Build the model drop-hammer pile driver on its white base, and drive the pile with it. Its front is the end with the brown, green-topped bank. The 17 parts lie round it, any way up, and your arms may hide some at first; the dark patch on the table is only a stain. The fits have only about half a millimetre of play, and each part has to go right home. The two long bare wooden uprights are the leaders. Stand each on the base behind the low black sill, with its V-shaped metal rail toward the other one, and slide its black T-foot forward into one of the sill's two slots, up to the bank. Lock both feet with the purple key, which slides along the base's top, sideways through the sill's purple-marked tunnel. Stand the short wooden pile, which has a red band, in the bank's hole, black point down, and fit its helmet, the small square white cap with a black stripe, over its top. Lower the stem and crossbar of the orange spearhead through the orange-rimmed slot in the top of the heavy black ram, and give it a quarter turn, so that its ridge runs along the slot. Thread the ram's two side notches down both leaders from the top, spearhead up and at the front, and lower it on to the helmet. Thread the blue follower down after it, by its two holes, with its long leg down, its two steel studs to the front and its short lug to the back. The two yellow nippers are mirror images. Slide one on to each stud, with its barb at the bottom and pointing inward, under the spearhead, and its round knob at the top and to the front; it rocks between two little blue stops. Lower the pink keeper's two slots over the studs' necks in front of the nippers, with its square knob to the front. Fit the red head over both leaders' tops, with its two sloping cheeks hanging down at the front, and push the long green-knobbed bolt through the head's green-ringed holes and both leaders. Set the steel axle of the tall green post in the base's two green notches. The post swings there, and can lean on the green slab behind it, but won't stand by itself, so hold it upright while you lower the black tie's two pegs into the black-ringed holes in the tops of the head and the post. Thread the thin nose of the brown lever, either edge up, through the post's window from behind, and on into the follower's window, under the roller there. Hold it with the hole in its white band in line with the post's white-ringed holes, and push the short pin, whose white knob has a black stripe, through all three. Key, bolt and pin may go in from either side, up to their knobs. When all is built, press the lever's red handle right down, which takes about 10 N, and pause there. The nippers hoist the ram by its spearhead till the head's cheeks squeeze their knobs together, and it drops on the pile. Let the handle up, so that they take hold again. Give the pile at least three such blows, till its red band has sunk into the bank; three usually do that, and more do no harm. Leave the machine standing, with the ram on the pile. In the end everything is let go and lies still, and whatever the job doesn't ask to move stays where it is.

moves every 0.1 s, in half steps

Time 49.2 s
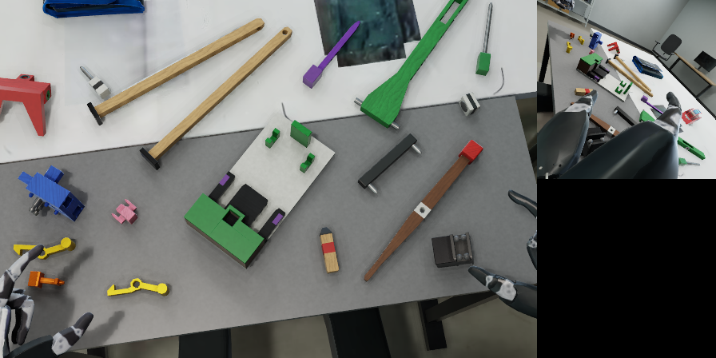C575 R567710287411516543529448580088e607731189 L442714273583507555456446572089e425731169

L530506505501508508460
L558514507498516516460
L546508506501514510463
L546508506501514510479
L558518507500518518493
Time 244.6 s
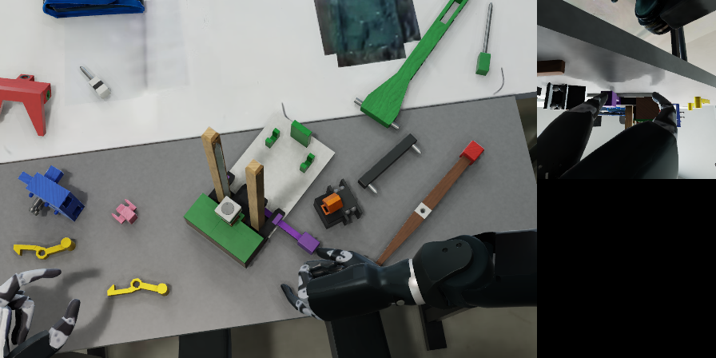C575 R514748285446560559427502431058e607683276 L442715273583509556457447573035e423729168

R487496511
R487494511
R485496511
R487496509
R487496509
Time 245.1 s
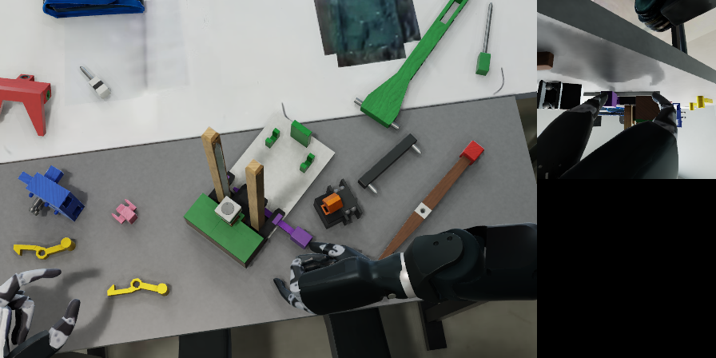C575 R512748287446560559427502431058e604683277 L442715273583509556457447573035e423729168

R485496511
R487494511
R485494509
R485496511
R487496509
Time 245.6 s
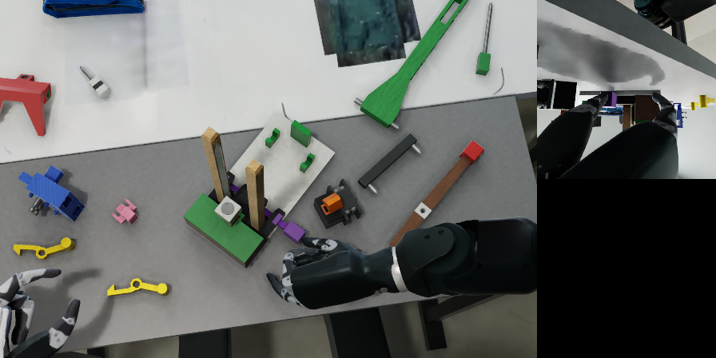C575 R510748289446560559427502431058e602683278 L442715273583509556457447573035e423729168

R487496509
R487496511
R487494511
R487494511
R485496511
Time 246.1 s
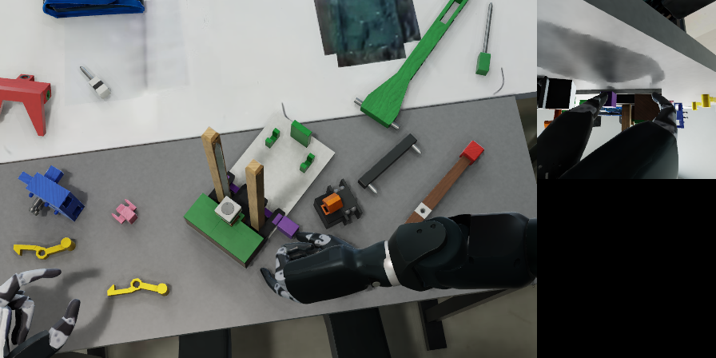C575 R507748291446560559427502431058e600684279 L442715273583509556457447573035e423729168

R487496509
R500500500
hold
hold
R500496502
R509480491
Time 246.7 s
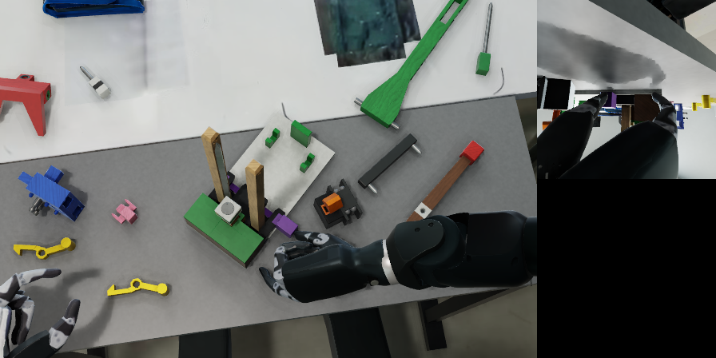C575 R507748291446560559427502431058e600683279 L442715273583509556457447573035e423729168

R520464480500502504500
R504430480500504518500
R485404491503510530500
R476394498505512537490
R478400496502510538490
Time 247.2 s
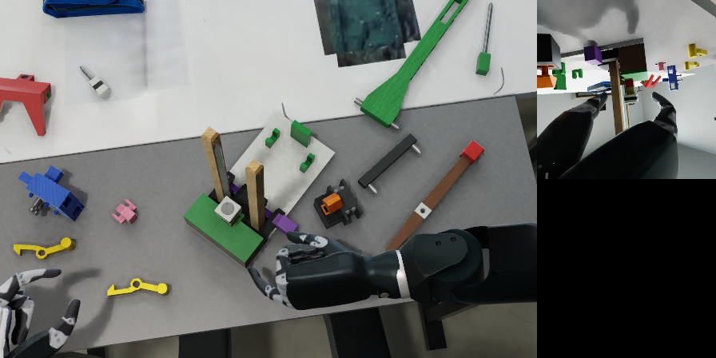C575 R504728287437545563425487435056e606682276 L442715273583509556457447573035e423729168

R486404501502510538500e531530471
R492402503505512537500e531540467
R504410498503512534500
R511414495501512534500
R520402502503512536500e527534464
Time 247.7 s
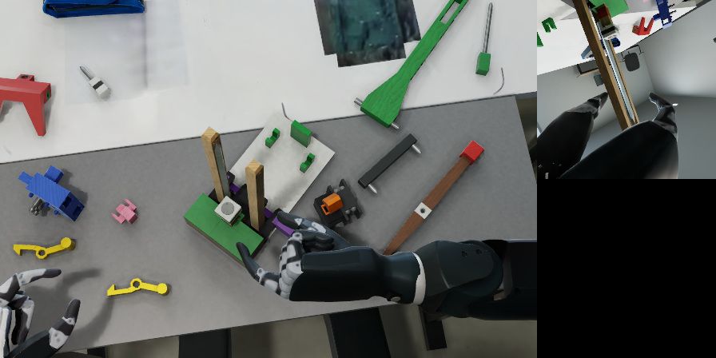C575 R501705288432523570427468440053e611687271 L442715273583509556457447573035e423729168

R526396504507512537500e528540460
R533418509499516534500
R537428516493520531500
R534452541486524525500
R529480557478526516500e496544478
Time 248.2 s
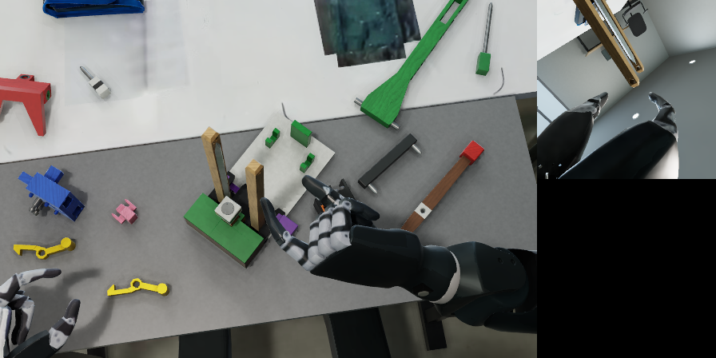C575 R508681293440502580432446451053e615692265 L442715273583509556457447573035e423729168

R516500542483518506500e492550477
R511520537477514506500
R513530551469518507500
R522524566469524507500e479544488
R522522562469524509500e473550485
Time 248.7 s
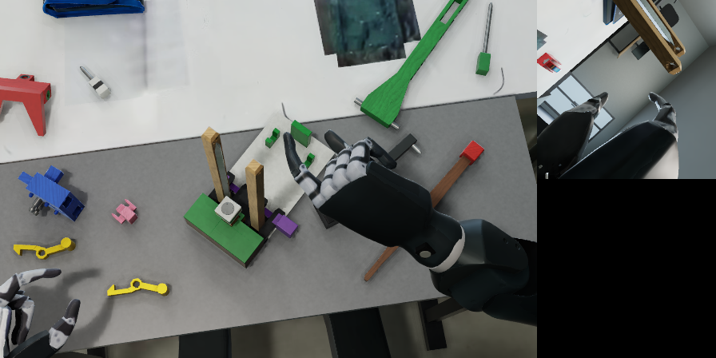C575 R515682310458517589428434479053e612702262 L442715273583509556457447573035e423729168

R519540552465522509500
R516546546463520507500
R520540544465520509500e471540489
R524532544467520509500e467546487
R517550534461516508500
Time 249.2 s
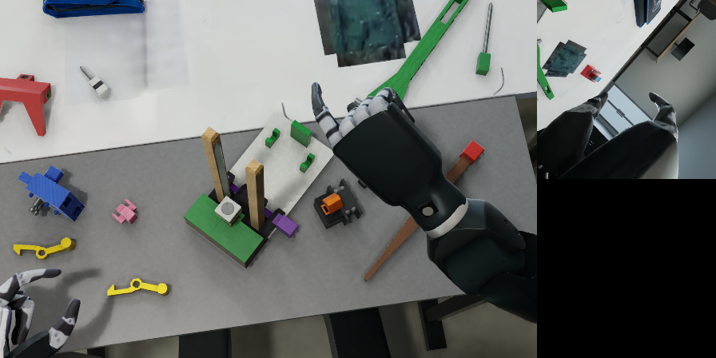C575 R521690322473542587432428514053e607710260 L442715273583509556457447573035e423729168

R513558527461514508500
R518550526463516509500e471534489
R522544526463516511500e467538487
R513554513461512510500
R509562507461510510500
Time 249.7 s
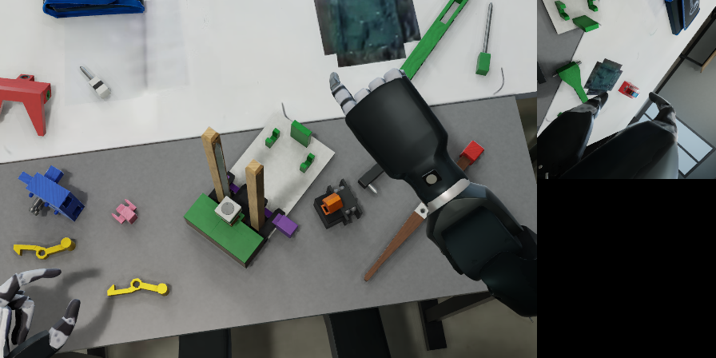C575 R526701328480564574440432543053e602716258 L442715273583509556457447573035e423729168

R512556505463510511500
R514552505461512510500e469528489
R510552497461510508500e463532488
R499556488461506510500
R494558479461502512500
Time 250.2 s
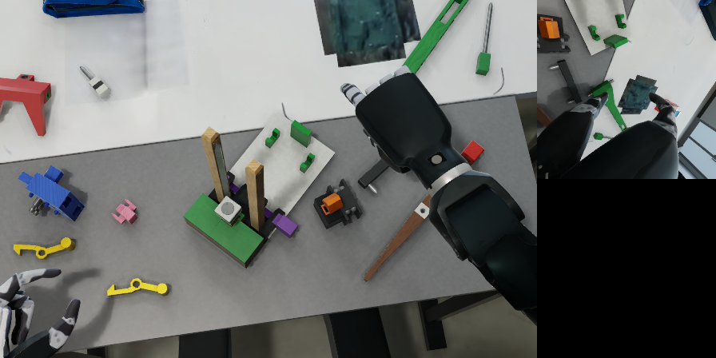C575 R530714328480584551450446568053e596721256 L442715273583509556457447573035e423729168

R500552480461504512500
R504546478461504510500e471524489
R500544474461504510500e467526489
R487544465460500514500
R484544460460498516500
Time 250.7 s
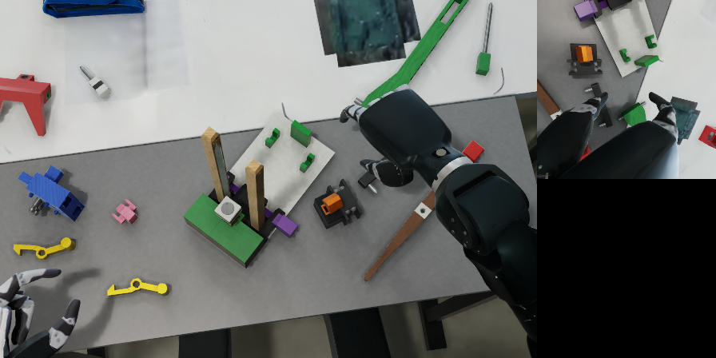C575 R530726322472594521456468584053e591724254 L442715273583509556457447573035e423729168

R491536463460498514500
R494534461460498514500
R490530457462496515500
R490528457464496515500
R493518471479498510500
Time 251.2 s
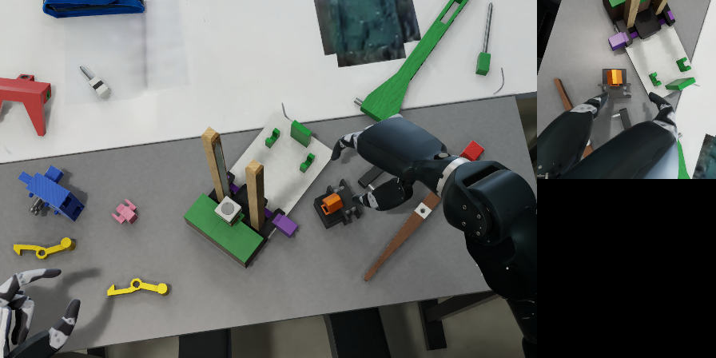C575 R528733312460591489456491589053e590726253 L442715273583509556457447573035e423729168

R492518479485498507500
R488520477485496507500
R490520477485496507500
R492516479487498505500e511498495
R493516487494498503500e514496497
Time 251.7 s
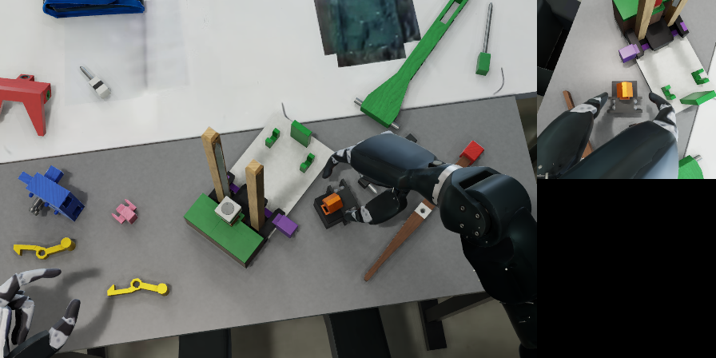C575 R526737307455587478455499589053e590728251 L442715273583509556457447573035e423729168

R498516496
R502514500
R498514496
R496516496
R498512498
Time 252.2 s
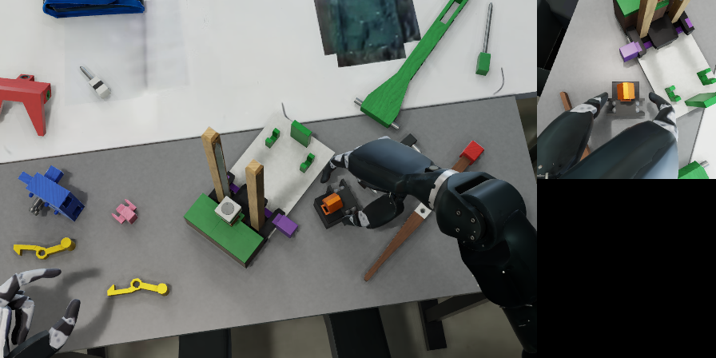C575 R525741307455586478455500589053e591728249 L442715273583509556457447573035e423729168

R496506498
hold
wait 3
R498506498
R496512498
R496514496
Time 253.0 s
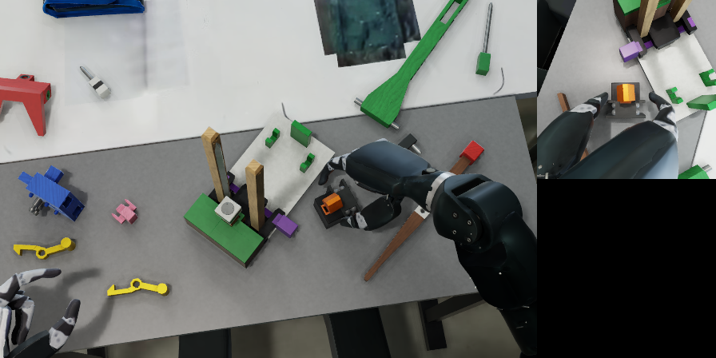C575 R524742306455587478454499589053e590729248 L442715273583509556457447573035e423729168

R494514495
R494514495
R494516495
R496510498
R498504498
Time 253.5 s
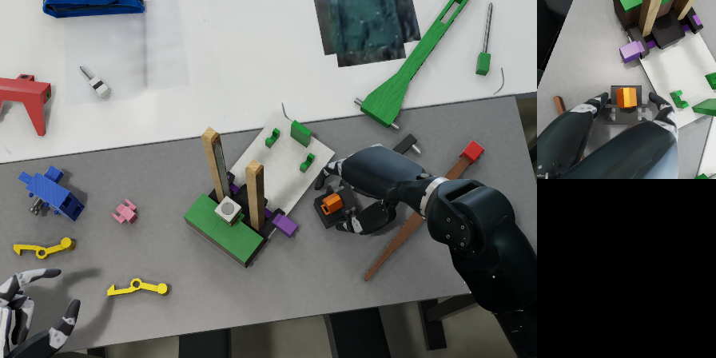C575 R523745306455586477454500589053e589730247 L442715273583509556457447573035e423729168

hold
hold
R502500500500500498460
R504502500500500498460
R504500500500500500465
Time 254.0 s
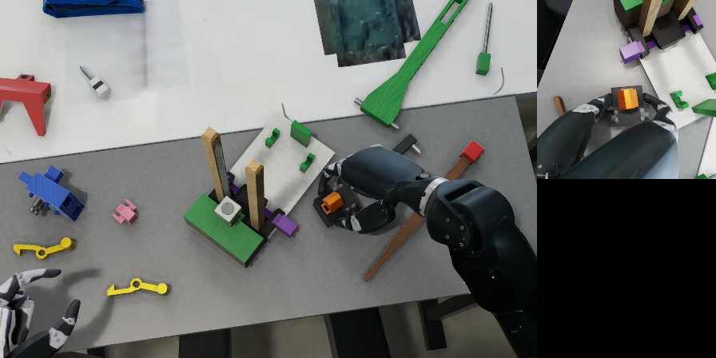C575 R523745306455587478454500589039e589730247 L442715273583509556457447573035e423729168

R502500500500500500465
R502502500498500500465
hold
R504478504 L516500526502508502531
R503454506502500500490 L532500549503516506531
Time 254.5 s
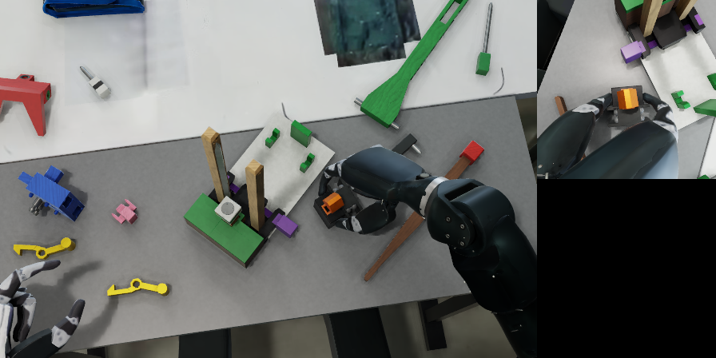C575 R524745305456587476454502589039e589730248 L443716275584509554458447574054e422730171

R498442520510500499490 L544490564505520511517
R490434539522498500490 L548482567507522513500
R488436545526498500490 L546482567507522513500
R485444549528498503490 L546480569507520515500
R481450550530496503490 L548476567508520517500
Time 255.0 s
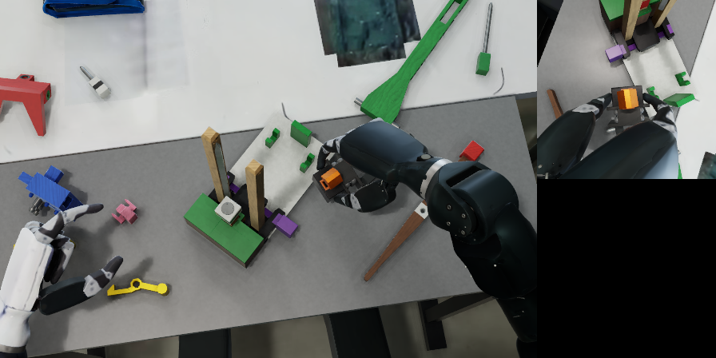C575 R522735313457590488453489588040e589726253 L455714290591516539477441577062e418732191

R481456550528496501490 L548474567508520519500
R481456548528496501490 L546472567508520519500
R481454548530494503490 L546468565508518521500
R482454546530496505490 L543468560508516521500
R482452544530496503490 L543464560508516523500
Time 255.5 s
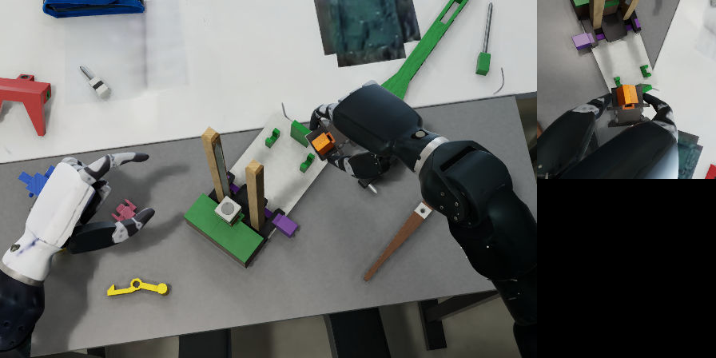C575 R520728324458590507451470582040e587723258 L465709304592530526499435576062e416728213

R478448542530492503490 L542464562508516525500
R477448536528492505490 L537462556508514521500
R477444536529492507490 L533458555508512523500
R475442536531492507490 L535456560507512529500
R479448528526492504490 L527458551508510523500
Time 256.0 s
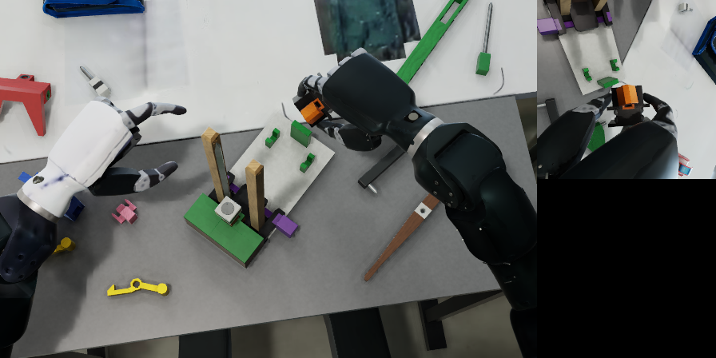C575 R516720332455586524447452570040e586721262 L474702316587547517521434572062e415719234

R477440526528490507490 L527446553512510527500
R473430532535488507490 L528444561511510533500e495418592
R473420532539486508490 L530428565513508537500e497402596
R473418526539484510490e517456534 L524418567514506540500
R474416520537484510490e525450534 L533410559517508538500
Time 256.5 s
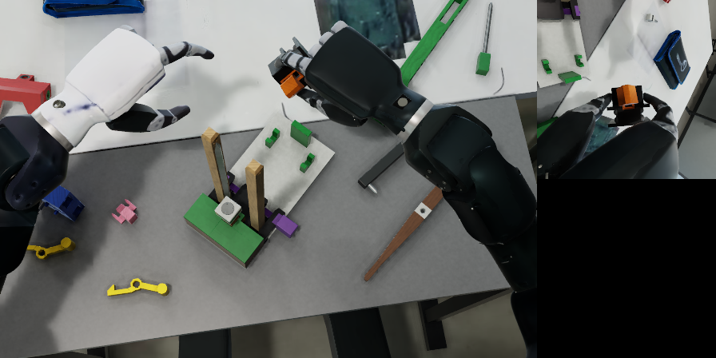C575 R508708337446574540443433547040e586716267 L480691329571569516544439566062e416701253

R488414519537484508490 L545406552517510536500
R494408518537484510490 L563402538519514536500
R489412509535482511490 L576404529519516534500
R490416501533480513490e527442531 L572420523519514530500
R492416497531480513490e531434531 L564438520517510528500e540416544
